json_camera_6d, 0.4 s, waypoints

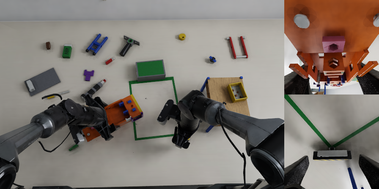R 156 125 830, 10 45 89, 47 -81 36, 100. L -109 80 821, 43 13 89, -48 -81 35, 80. Camera 850, 0 -41 -91
{"right": {"position": [0.156, 0.125, 0.830], "rotation": [-0.877, -0.378, 0.295, 0.469, -0.807, 0.358], "gripper": 0.100}, "left": {"position": [-0.109, 0.080, 0.821], "rotation": [-0.767, 0.576, 0.282, -0.476, -0.806, 0.351], "gripper": 0.080}}

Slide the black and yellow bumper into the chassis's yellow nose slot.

{"right": {"position": [0.158, 0.138, 0.845], "rotation": [-0.874, -0.387, 0.294, 0.477, -0.799, 0.366], "gripper": 0.100}, "left": {"position": [-0.109, 0.081, 0.821], "rotation": [-0.768, 0.575, 0.282, -0.475, -0.806, 0.352], "gripper": 0.038}}
